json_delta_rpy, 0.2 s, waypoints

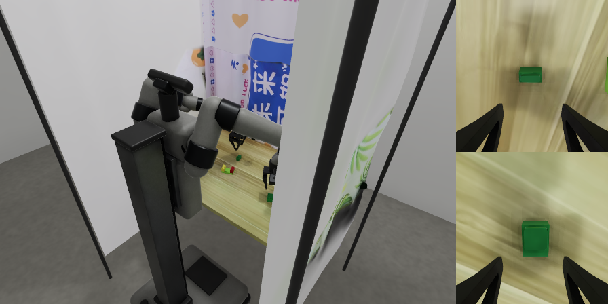R 338 -220 65, -17 -9 -98, -48 88 0, 56. L 484 91 92, 1 -2 -100, -98 -18 -1, 54. Camera -524 -661 912, 64 52 -56, 63 -77 0

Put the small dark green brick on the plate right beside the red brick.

{"right": {"position": {"x": 0.4, "y": -0.7, "z": 0.8}, "rotation": {"roll": 0.4, "pitch": -0.7, "yaw": 0.2}, "grip": 0.61}, "left": {"position": {"x": -4.0, "y": 17.4, "z": -14.0}, "rotation": {"roll": -8.3, "pitch": -1.4, "yaw": 0.4}, "grip": 0.62}}
